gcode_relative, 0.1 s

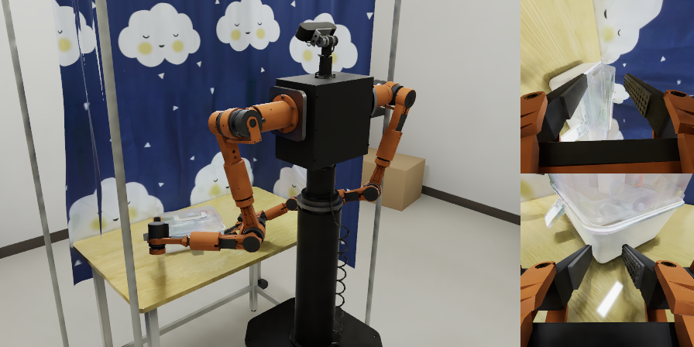R 383 153 31, 66 56 -50, 64 -77 0, 43. L 449 414 120, 86 -45 -25, 23 -8 97, 54. Camera -1038 1140 935, 72 -60 -34, -64 -77 0

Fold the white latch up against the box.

T1 G91 G1 X0.0 Y0.0 Z0.0 A0.0 B0.0 C0.0 S40.9
T2 G91 G1 X-12.1 Y-17.4 Z-7.8 A3.0 B-0.5 C-4.8 S53.9
